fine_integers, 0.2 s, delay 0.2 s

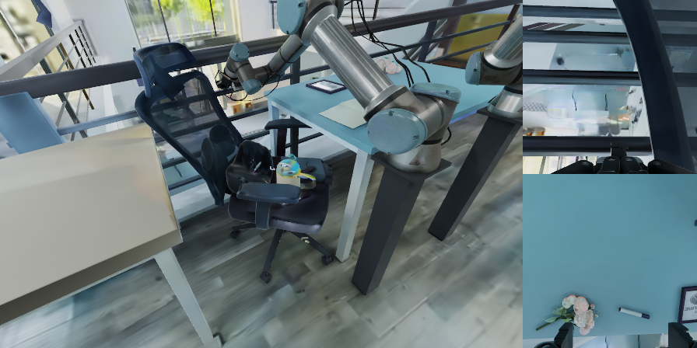R 369 -372 425, 46 1 -89, 3 100 2, 87. L 883 581 83, 76 4 -65, -5 100 0, 0. Camera -342 996 459, 72 -35 -60, -48 -88 -7
36879,-37192,42463,414,26620,194,8741,88254,58079,8260,-552,22729,263,0

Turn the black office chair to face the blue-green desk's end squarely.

36879,-37193,42467,414,26620,193,8744,88367,57738,8085,-480,22682,219,6
